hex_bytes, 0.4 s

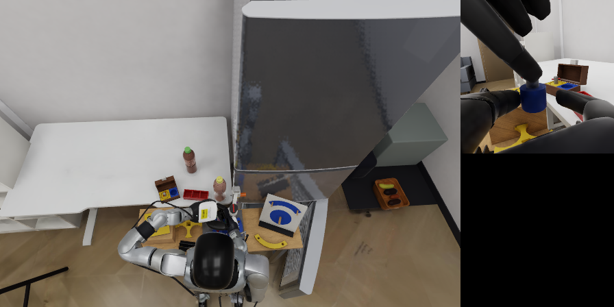R -83 1183 398, -97 -8 25, 24 9 97, 41, tips -19 95 190, -20 149 198, -18 100 111, -38 101 107, -57 105 101. L -91 1156 395, -3 94 33, 100 0 9, 14, tips 10 105 187, 11 135 192, 12 102 112, 31 108 109, 50 113 101. Camera 1278, 2 85 53, 100 -2 0

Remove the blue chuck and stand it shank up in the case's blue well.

8088137557F97F98008408007F380580080080080080080080080080080080080080681A7F67D980B7FEFFF800800800800800800800800800800800800800800800
